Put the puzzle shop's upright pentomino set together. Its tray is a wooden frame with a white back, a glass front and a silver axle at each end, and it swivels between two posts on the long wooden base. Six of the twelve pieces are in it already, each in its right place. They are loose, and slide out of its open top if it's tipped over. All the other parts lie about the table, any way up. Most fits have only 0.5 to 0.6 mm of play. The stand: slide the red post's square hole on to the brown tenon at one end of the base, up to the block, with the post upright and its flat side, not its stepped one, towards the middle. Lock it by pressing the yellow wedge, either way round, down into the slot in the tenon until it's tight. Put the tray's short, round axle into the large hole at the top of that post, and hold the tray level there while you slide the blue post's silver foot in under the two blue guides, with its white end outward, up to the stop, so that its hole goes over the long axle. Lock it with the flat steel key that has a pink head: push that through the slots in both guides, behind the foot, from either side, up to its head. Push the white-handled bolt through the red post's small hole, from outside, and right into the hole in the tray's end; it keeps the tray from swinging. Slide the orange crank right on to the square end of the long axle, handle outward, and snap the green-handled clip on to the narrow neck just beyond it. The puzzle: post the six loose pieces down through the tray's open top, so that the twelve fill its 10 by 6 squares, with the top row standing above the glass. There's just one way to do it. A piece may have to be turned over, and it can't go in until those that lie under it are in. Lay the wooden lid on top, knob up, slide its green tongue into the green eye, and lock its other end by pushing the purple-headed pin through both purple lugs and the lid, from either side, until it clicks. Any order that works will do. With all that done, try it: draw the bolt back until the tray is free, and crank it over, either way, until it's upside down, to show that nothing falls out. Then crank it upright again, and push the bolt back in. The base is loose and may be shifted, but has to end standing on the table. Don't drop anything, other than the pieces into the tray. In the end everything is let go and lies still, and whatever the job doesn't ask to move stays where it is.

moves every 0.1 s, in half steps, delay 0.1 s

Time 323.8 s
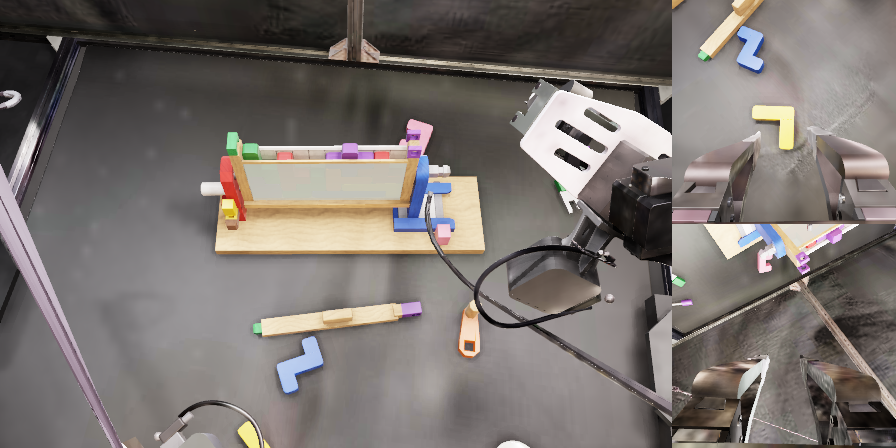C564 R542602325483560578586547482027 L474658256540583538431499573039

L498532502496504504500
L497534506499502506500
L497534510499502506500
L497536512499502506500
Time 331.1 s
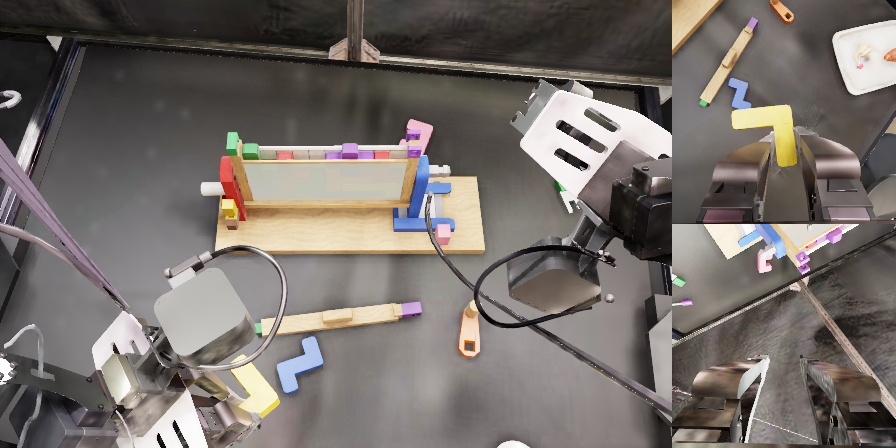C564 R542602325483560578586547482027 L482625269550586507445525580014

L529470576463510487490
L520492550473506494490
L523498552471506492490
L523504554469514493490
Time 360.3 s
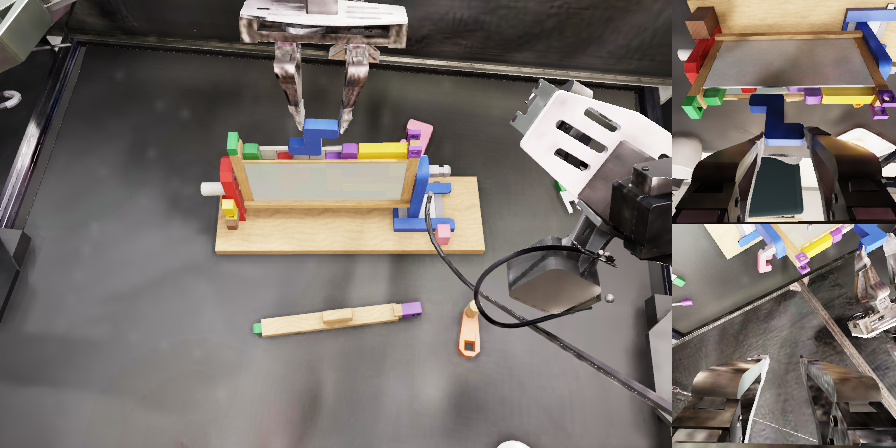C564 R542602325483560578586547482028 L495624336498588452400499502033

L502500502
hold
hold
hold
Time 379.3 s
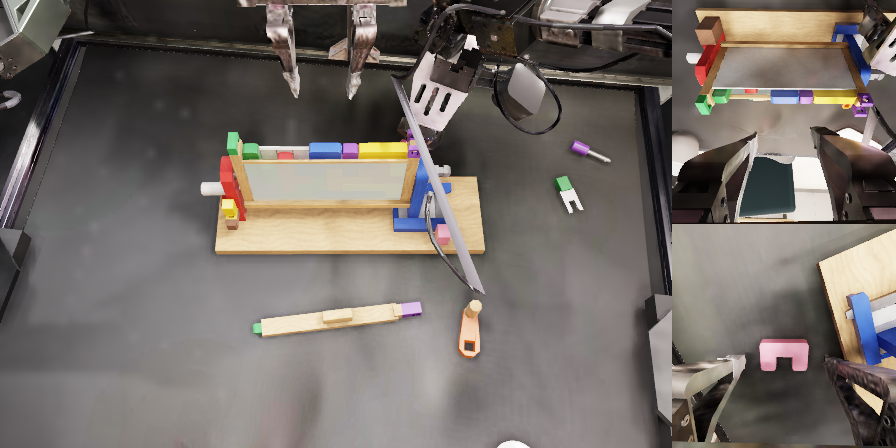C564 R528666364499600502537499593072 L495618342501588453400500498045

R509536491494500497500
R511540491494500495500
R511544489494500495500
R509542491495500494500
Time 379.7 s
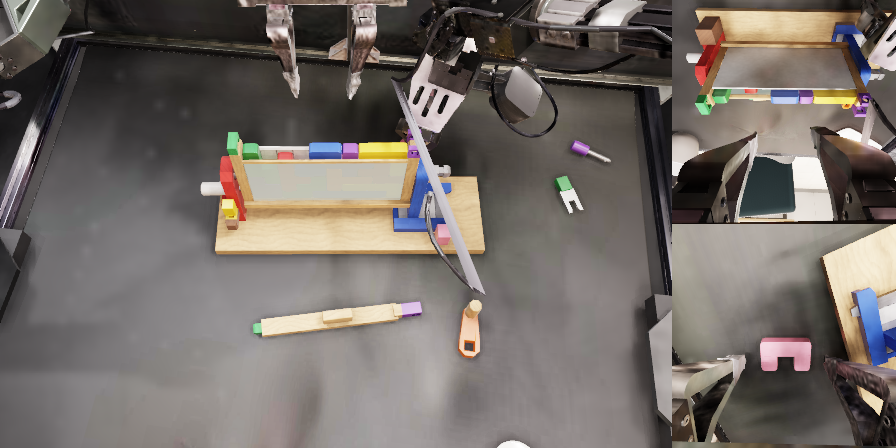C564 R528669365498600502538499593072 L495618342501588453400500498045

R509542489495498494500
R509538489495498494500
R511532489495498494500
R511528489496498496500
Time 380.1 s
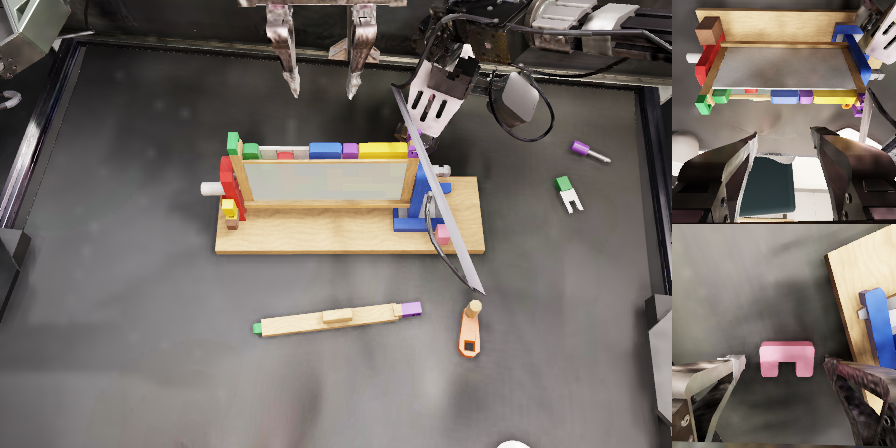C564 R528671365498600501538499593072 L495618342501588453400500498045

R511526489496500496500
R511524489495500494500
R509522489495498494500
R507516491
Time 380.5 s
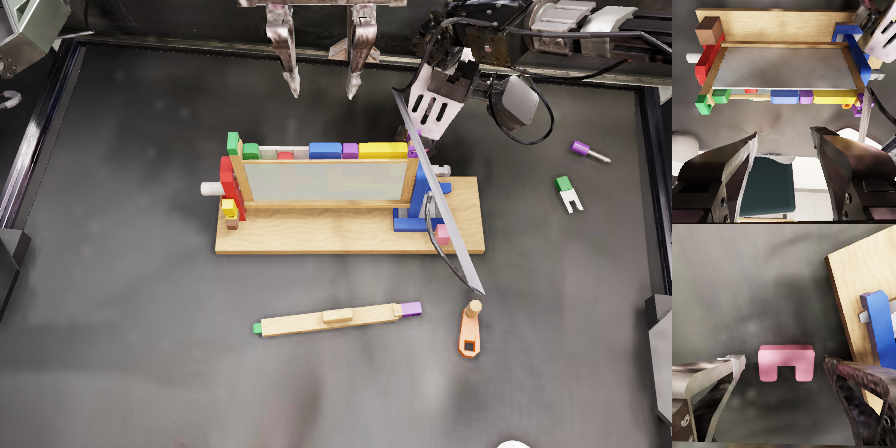C564 R528673364499600501538500593072 L495618342501588453400500498045

R503510494
R504508496
R502504498
hold
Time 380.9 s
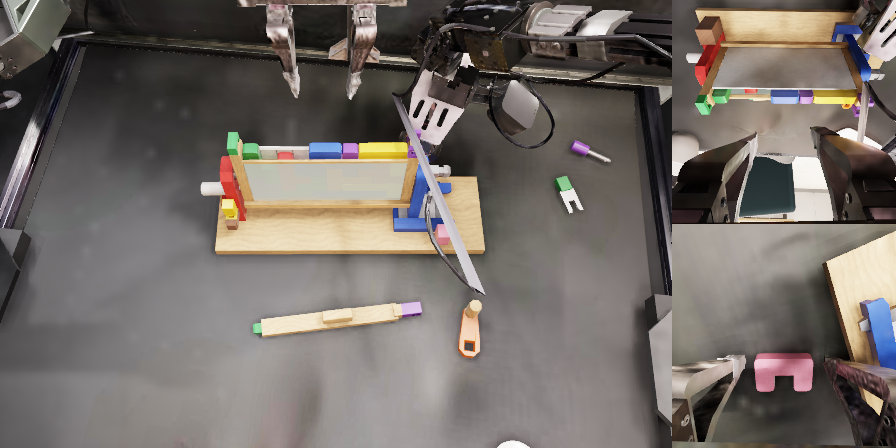C564 R529674363500600500538500593072 L495618342501588453400500498045

hold
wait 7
R498500500500500500460
R498500500500500500460
R498500500500500502460
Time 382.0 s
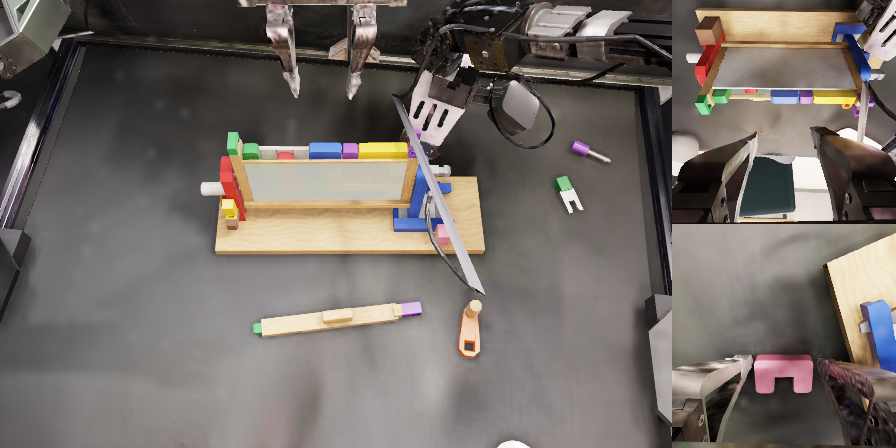C564 R529674363500600499537500593056 L495618342501588453400500498045

R498498500500500502460
R498498500500500500460
R500498500500500500460
hold
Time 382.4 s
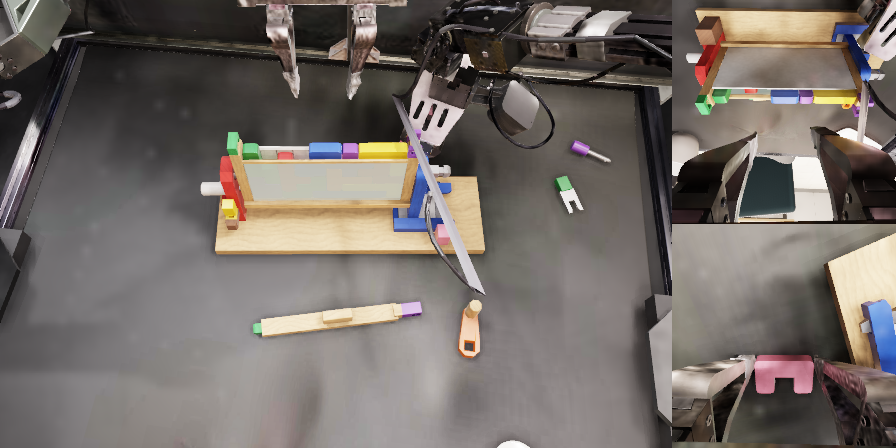C564 R529674364500600500537500593053 L495618342501588453400500498045

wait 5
R500474500
R500448500
R498426502
R493412507
R491434509504500504490
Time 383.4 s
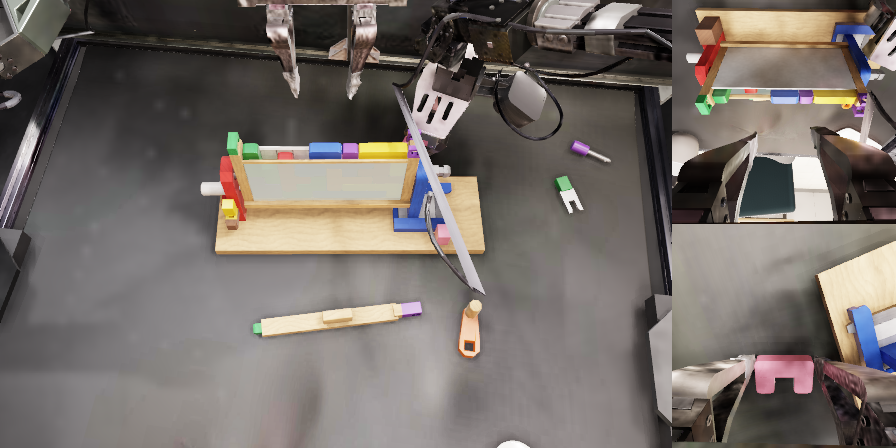C564 R530667362502600498537501593053 L495618342501588453400500498045

R491460507
R493476509
R493480507505500506490
R491480509505500506490
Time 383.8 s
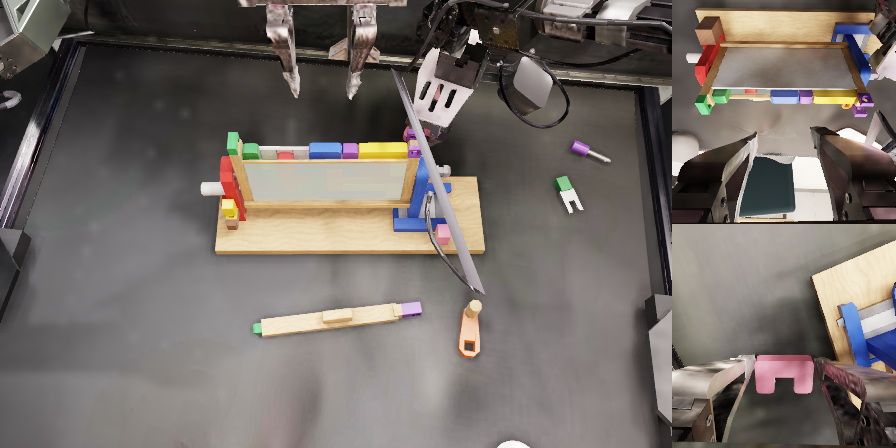C564 R530664362502600498537501593053 L495618342501588453400500498045

R491480507505500506490
R495488506
R496492504
R498494504
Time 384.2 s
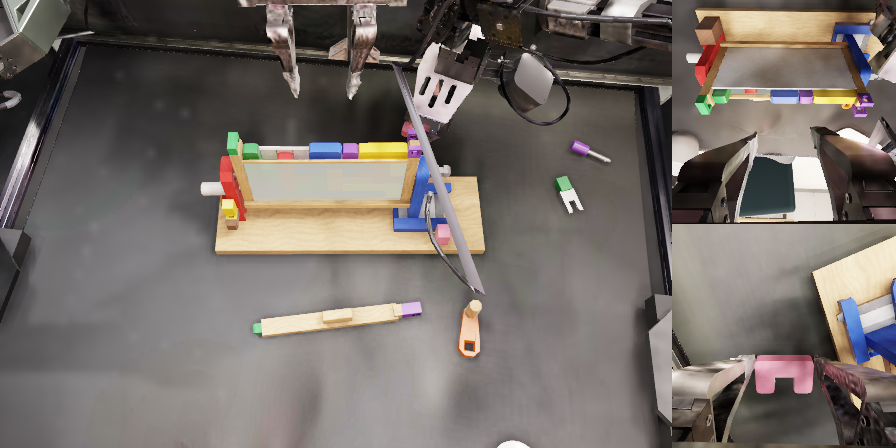C564 R529662363500600499537501593053 L495618342501588453400500498045

R498498502
hold
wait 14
R498450498510494503490 L468474477505500494500
R496404496519488508490 L436450457509500489500
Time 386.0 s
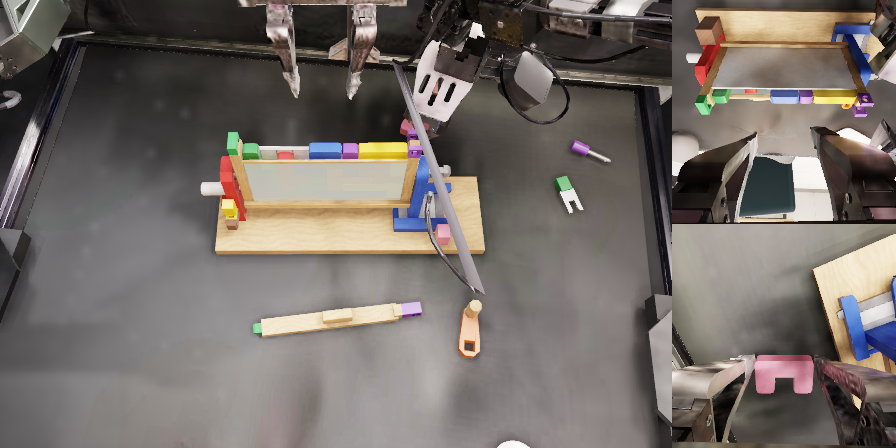C564 R529660364499600501537499593053 L494618341501588453400500498045

R491372493525484512490 L415428441511502487500
R491370487527482510490 L410432434511504489500
R493374485527484510490 L408440434511504491500
R493374487529484512490 L408442436509502491500
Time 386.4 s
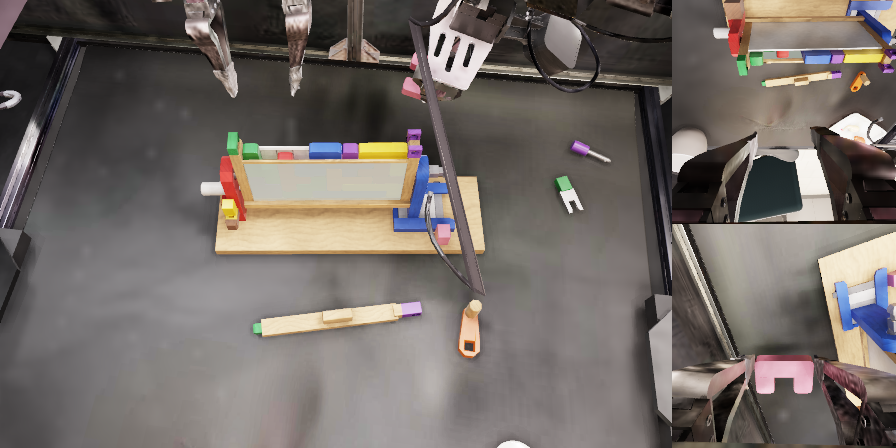C564 R527636363490598517529486595053 L478604331510591460400510498045

R491374489529484512490 L408442438509502491500
R487374489531482511490 L408444438509502491500
R479372488535480507490 L410446438509502491500
R475374488536476503490 L412448437511502491500
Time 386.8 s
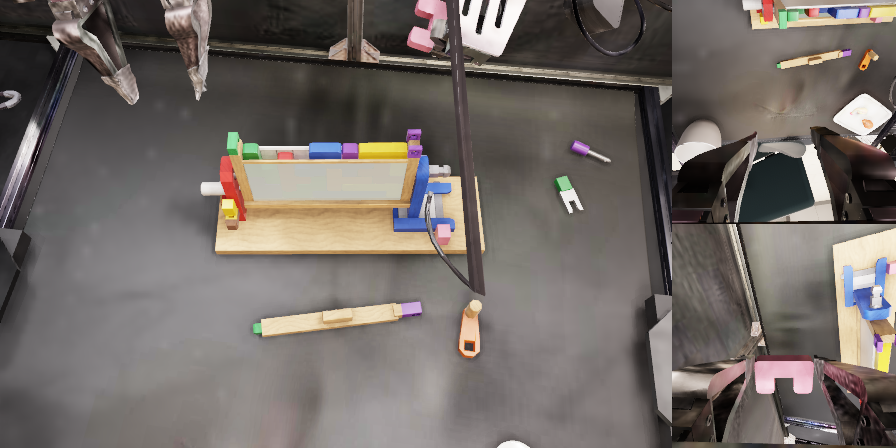C564 R526615362482593532523473593053 L464592321516592465402517500045

R471394485536474497490 L444474461506502497500
R469412485536474493490 L478500482
R475444490525482492490 L502518500499500508500
R473454488525480486490 L506522503499500508500
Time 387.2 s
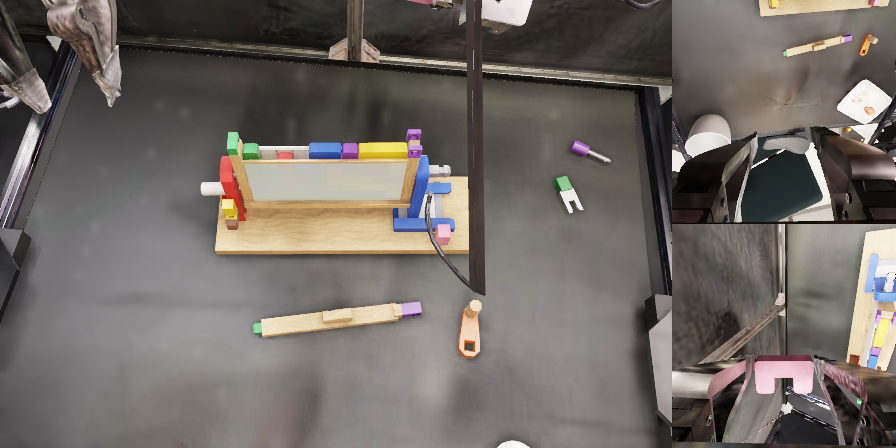C564 R522597359477585547509454588053 L454585314521593469403523502045

R469454487528478481490 L508520503499500506500
R460458481532474477490 L508520503499500506500
R454470478534474473490 L508516503499500506500
R452484480533476469490 L506512503
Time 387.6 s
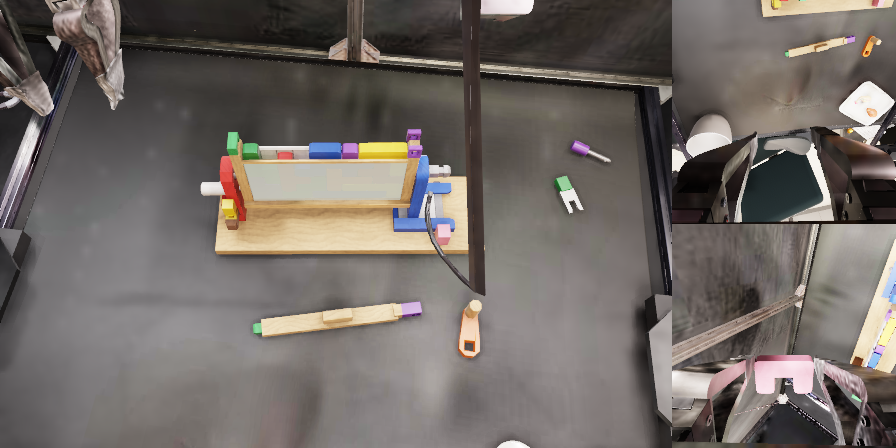C564 R518587356477578558493439579053 L454586314520593469402521502045

R452490482533478467490 L504506502
R452498482531480465490
R452504482533482463490
R454506482533484463490
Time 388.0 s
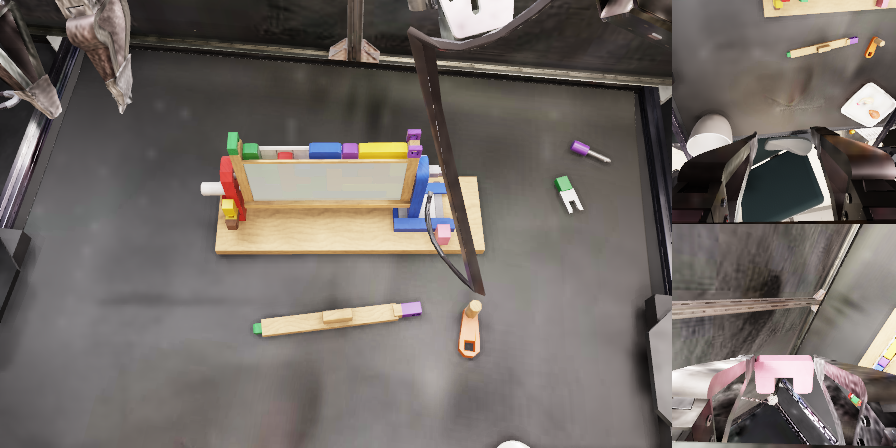C564 R510582352483569571470428563053 L455587314518593468402520502045

R452512480533484461490
R452514478533484461490
R452514478533486461490
R454518478533488461490
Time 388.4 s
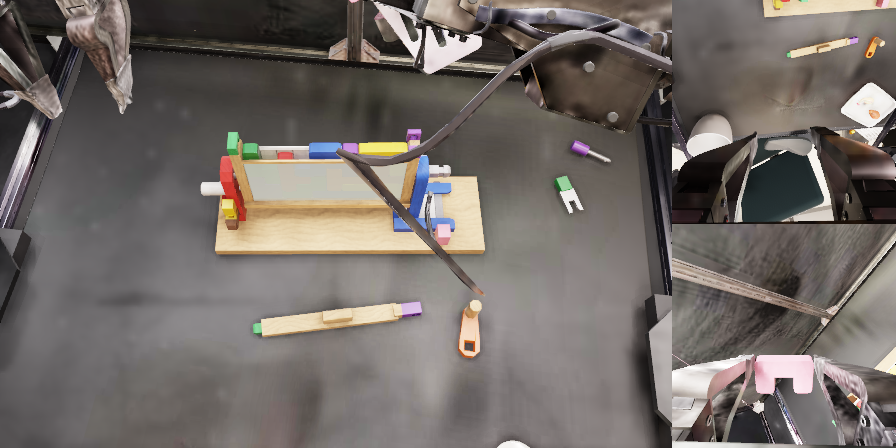C564 R504582348489558581450426546053 L455587314518593468402520502045

R454520480533488461490
R454522480533488461490
R456524480535490459490
R458528480535492459490
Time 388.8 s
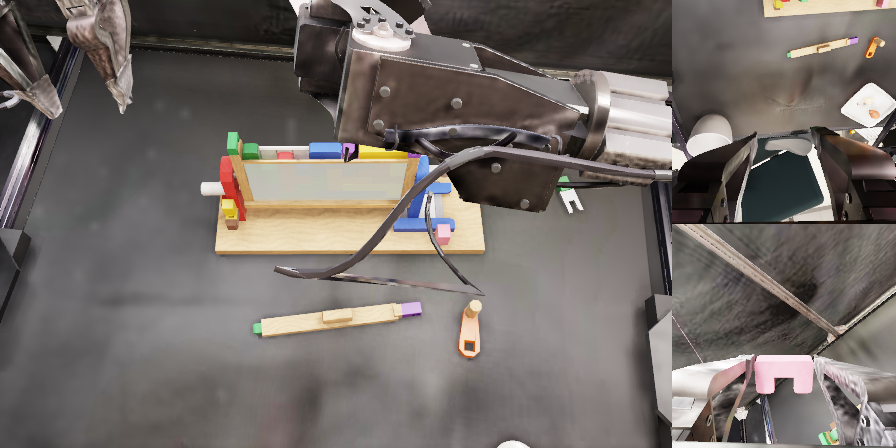C564 R499584345494546589434431531053 L455587314518593468402520502045

R458530478533492461490
R458536478533492459490
R460542479533494459490
R464554479532494457490
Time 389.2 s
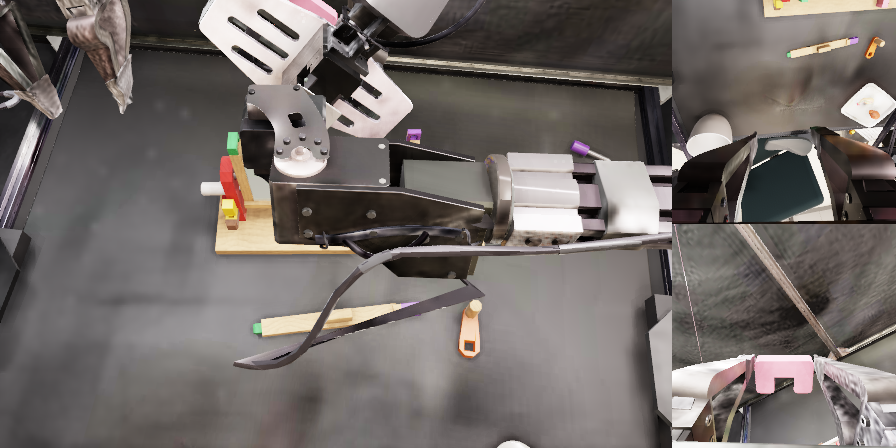C564 R493588342499530595419444517053 L455587315518593468402520502045

R466564481530494455490
R473580484526494454490
R475590484524494454490
R483568487517496466490
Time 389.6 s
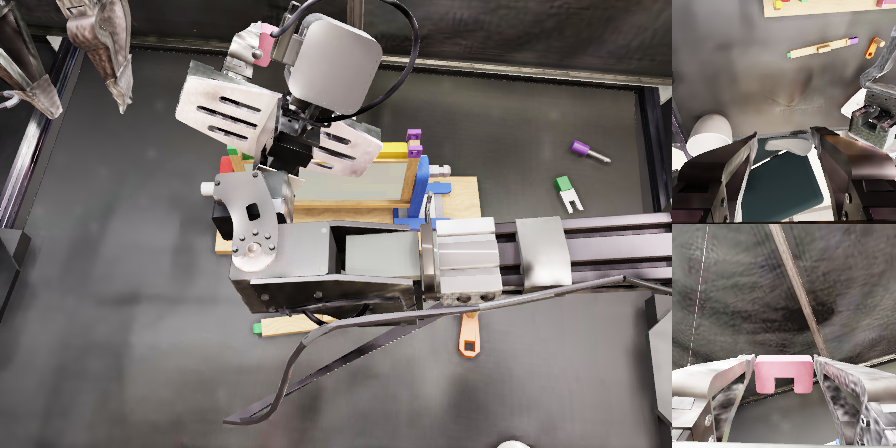C564 R489598340502515599408462508053 L455587315518593468402520502045

R483570487515496467490
R485572487517496466490
R485574487515494469490
R487564489512496473490
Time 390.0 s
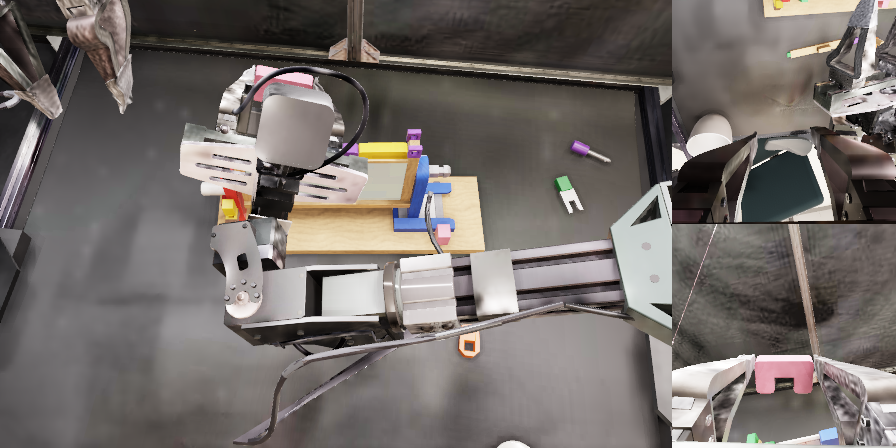C564 R487608339503507600402479505053 L455587315518593468402520502045

R489556489510496477490
R493550491508496481490
R493546493507496483490
R493538491507496485490
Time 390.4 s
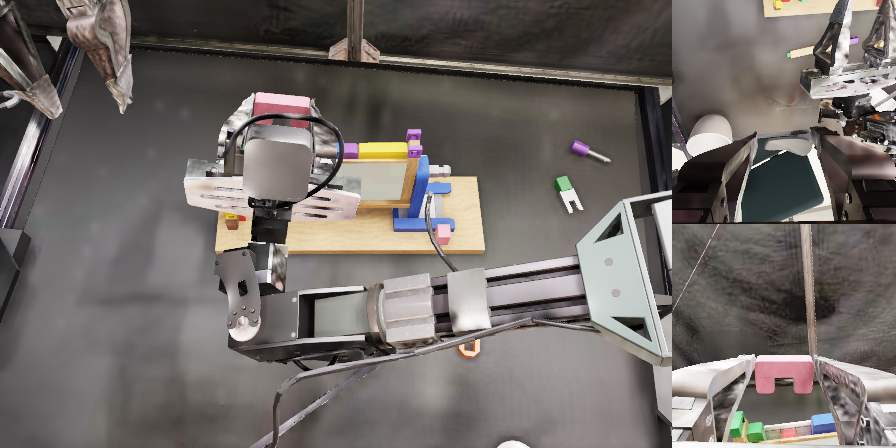C564 R486616338503503600401489503052 L455587315518593468402520502045

R493532491507496487490
R493534491505496488490
R493532491505496488490
R495530492505496488490
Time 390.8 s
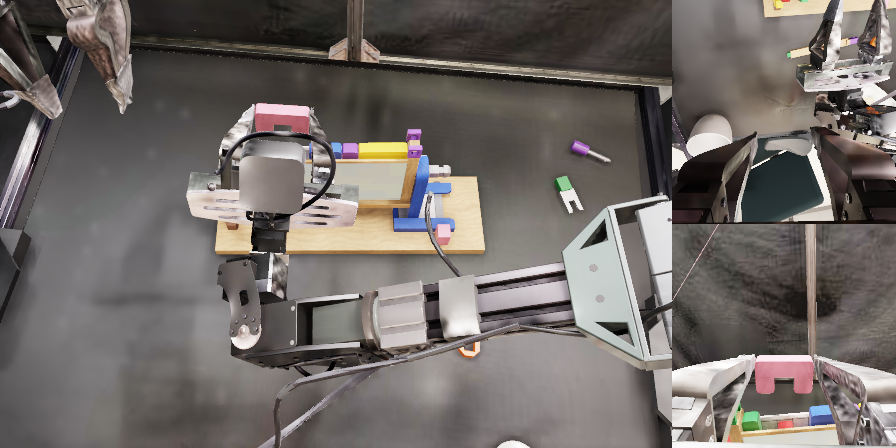C564 R485619338502501600400493502052 L455587315518593468402520502045

R495528492505498490490
R495522492505498492490
R495516492503496494490
R495512492504496496490
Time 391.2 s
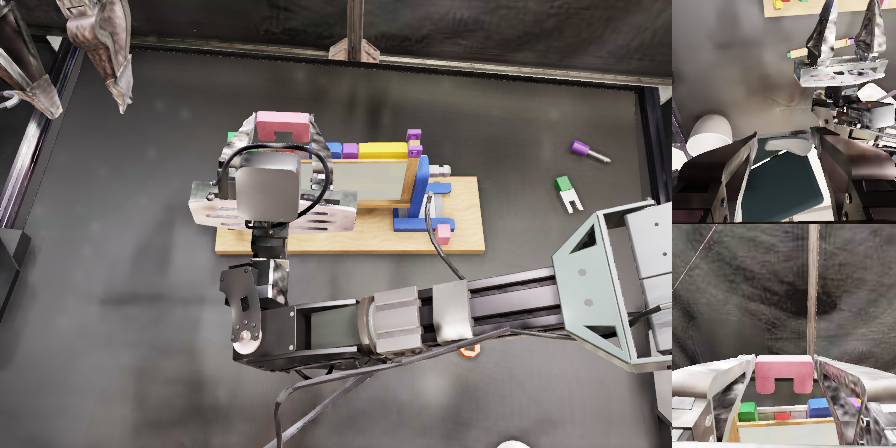C564 R485622338502500600400497502052 L455587315518593468402520502045

R495512492
R495510492
R497512494
R500508496
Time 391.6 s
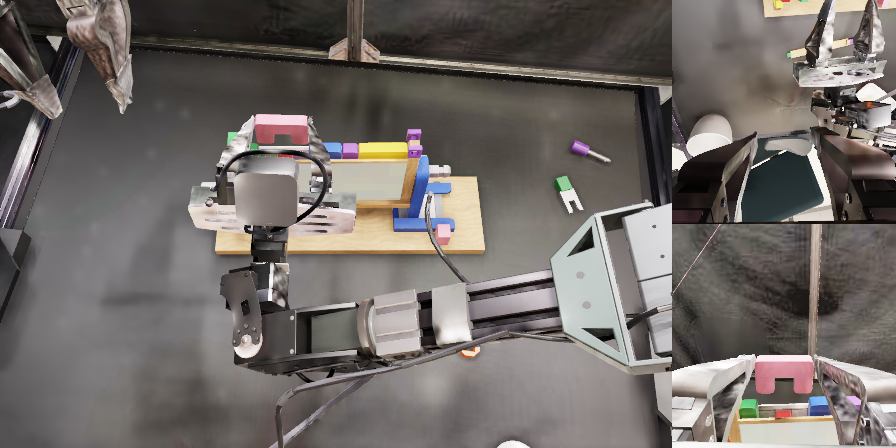C564 R485622337501499600400498501052 L455587315518593468402520502045

R500504498
hold
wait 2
R498506500
R498512502498498498490
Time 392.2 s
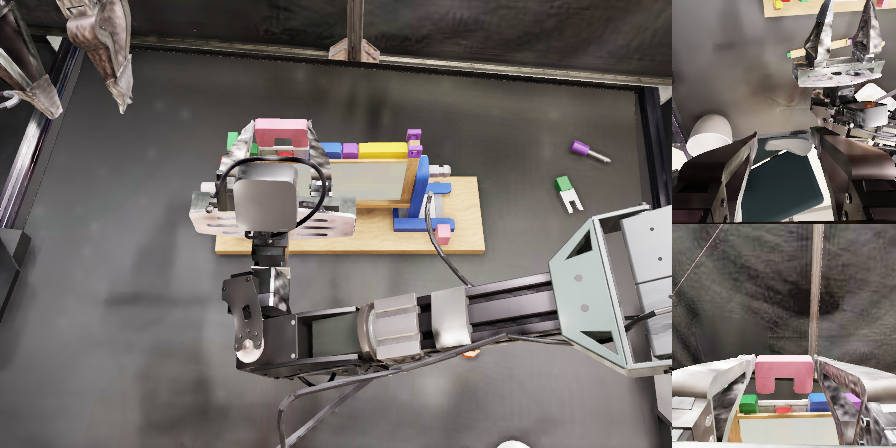C564 R485623337500499600400499500052 L455587315518593468402520502045

R498514502
R498508502
R500506502
R500504502
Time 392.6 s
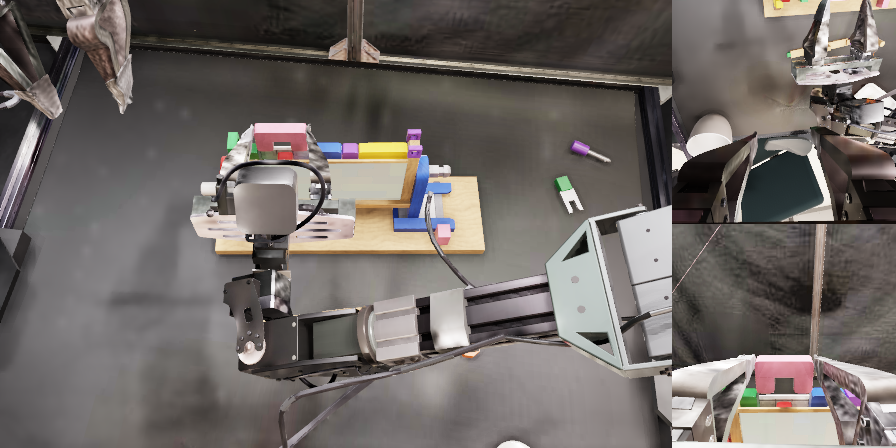C564 R484625337499499600400500499052 L455587315518593468402520502045

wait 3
R500504502
R500506502
R500508502502500500490
R500508502
R502510502
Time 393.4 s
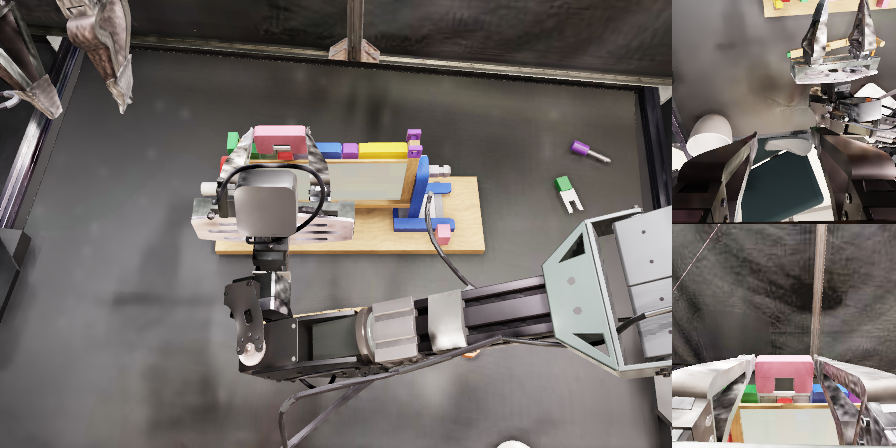C564 R484626337499499600400499499052 L455587315518593468402520502045

R502514502
R502510504
R500510504
R500512504
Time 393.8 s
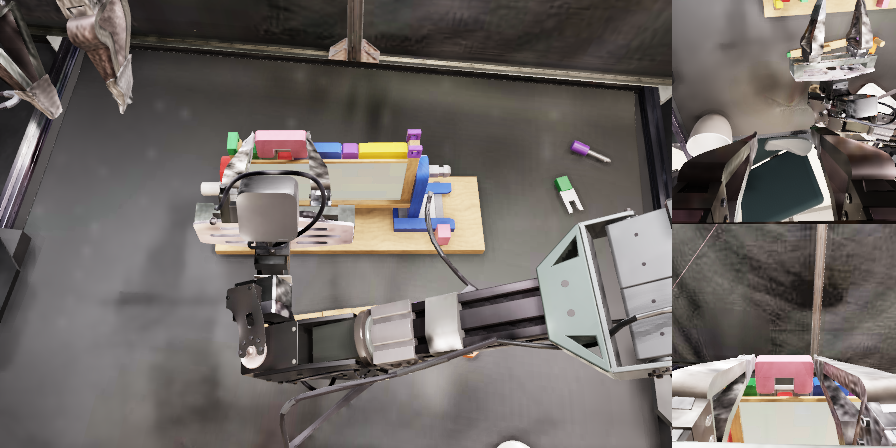C564 R484628337499499600400499499052 L455587315518593468402520502045

R502510504
R502510504
R502514504
R502514504
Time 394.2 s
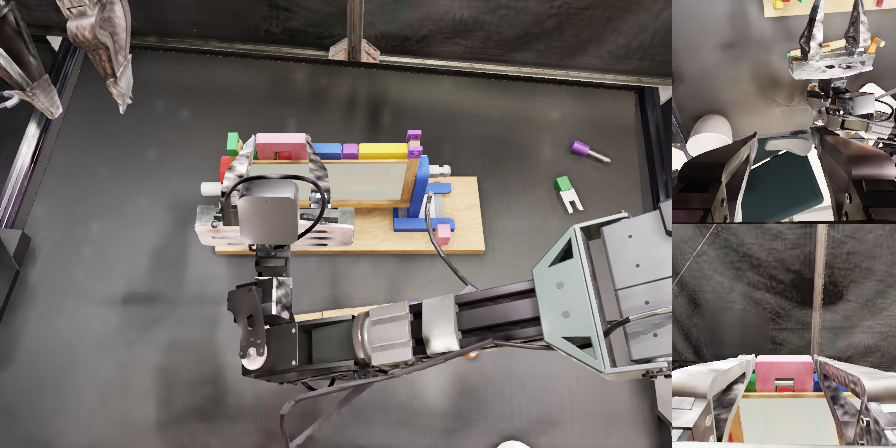C564 R484630337499499600400499499052 L455587315518593468402520502045

R502510502
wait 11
R500496502
hold
R500500502500500500514
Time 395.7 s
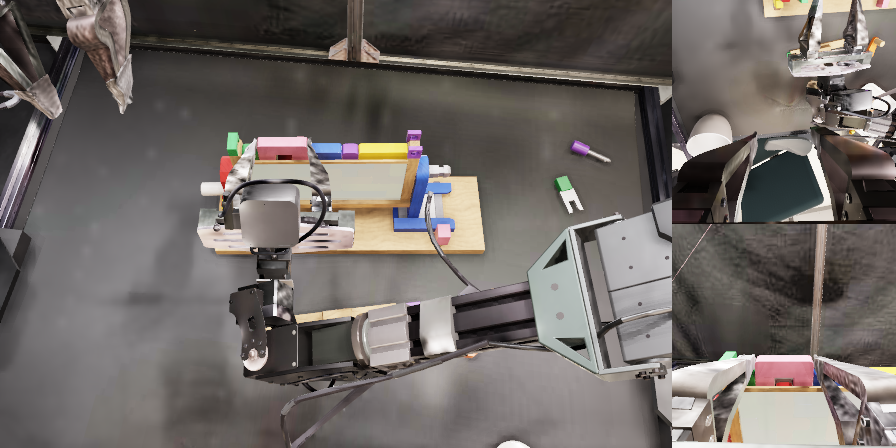C564 R484631337499499600400500499052 L455587315518593468402520502045

R502498502500500500512
R500500500500500500511
hold
hold
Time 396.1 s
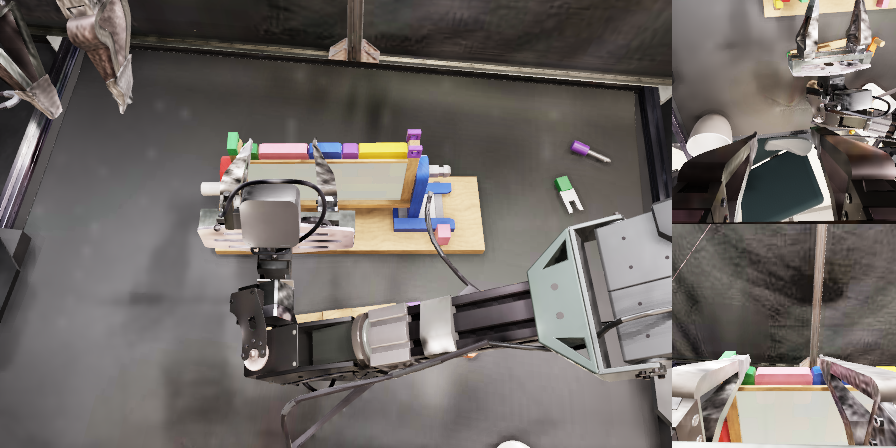C564 R484632337499499600400500499063 L455587315518593468402520502045

hold
R500496482
R501492468
R498490458
R496488456
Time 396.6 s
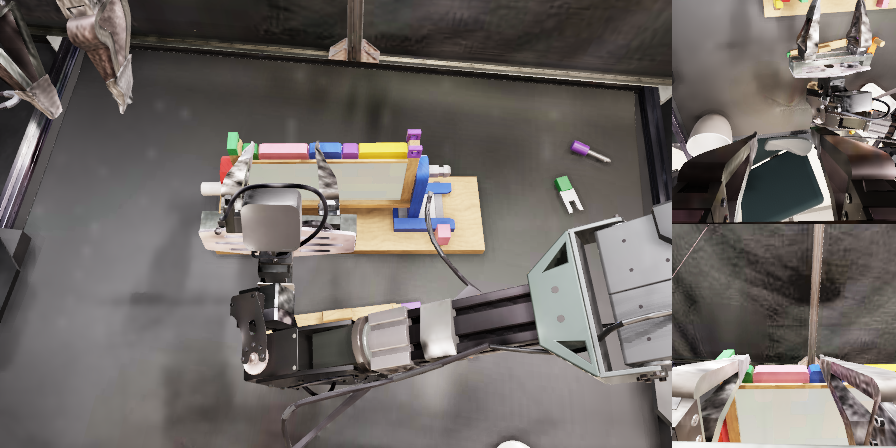C564 R485631335500499600400500500064 L455587315518593468402520502045

R497488464
R497486470
R498488474
R498486474
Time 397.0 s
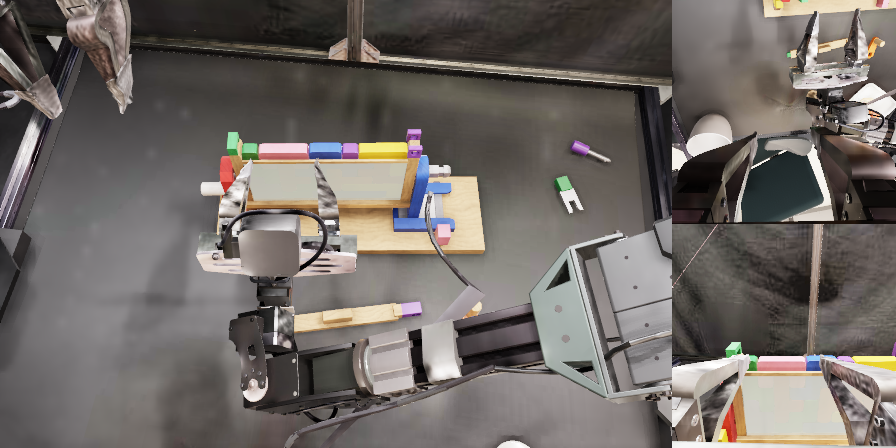C564 R485631330500499600400500500064 L455587315518593468402520502045

R496484474
R496482474
R494484482
R495486486
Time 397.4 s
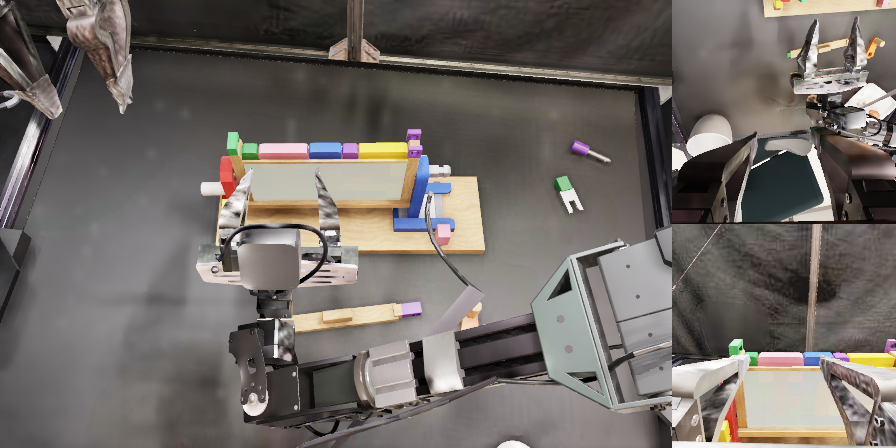C564 R485631328500499600400501500064 L455587315518593468402520502045

R495484490
R495486490
R495484490
R495486490
R495490492
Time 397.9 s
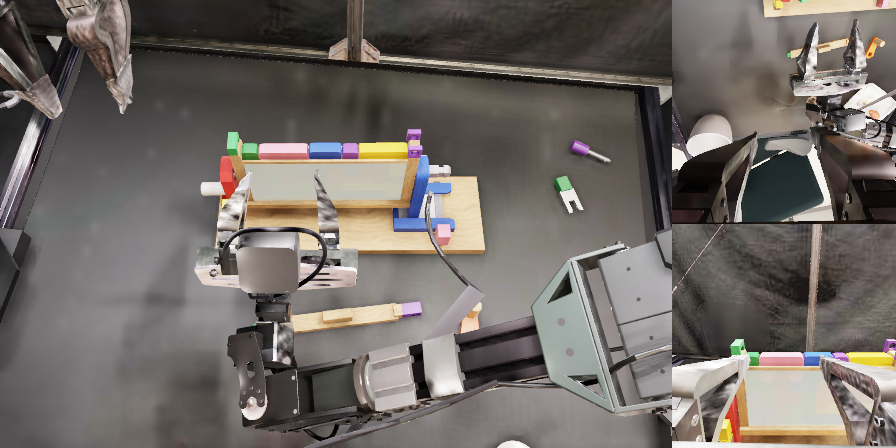C564 R485631327499499600400501499064 L455587315518593468402520502045

R498490496
R500490498
R502494500
R500494498
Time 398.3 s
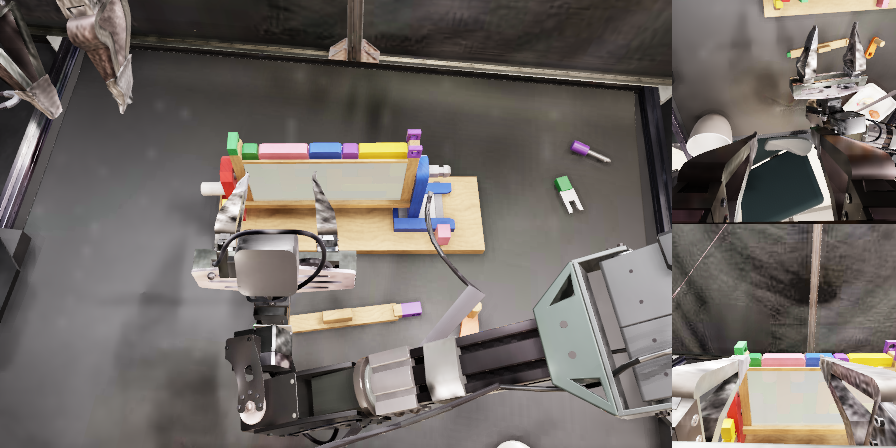C564 R485630326499499600400500499064 L455587315518593468402520502045

hold
hold
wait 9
R522480504494502505500 L508516497506510497489
R543460504487500509500 L517532492510520495489
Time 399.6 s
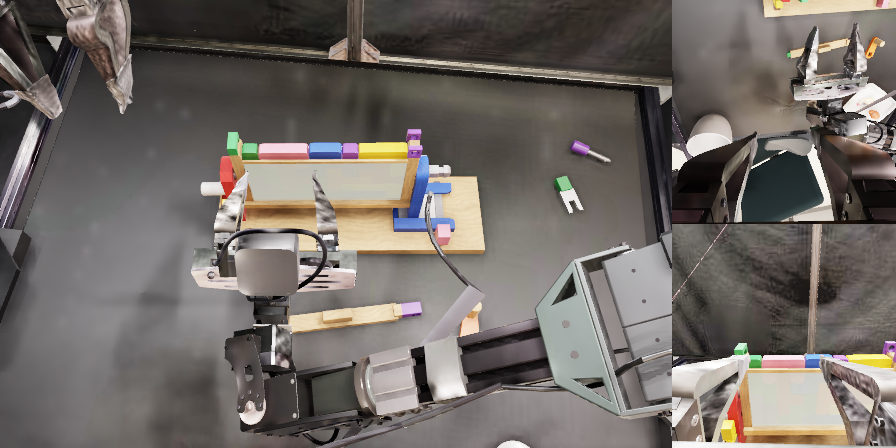C564 R485629326499499600400499499064 L455587315518593468402520502043

R555452505483500512500 L521542488512526495493
R559452507483500512500 L523552488514528495500
R563458507483500510500 L525558490516528495500
R561460507485502509500 L525558490514528497500
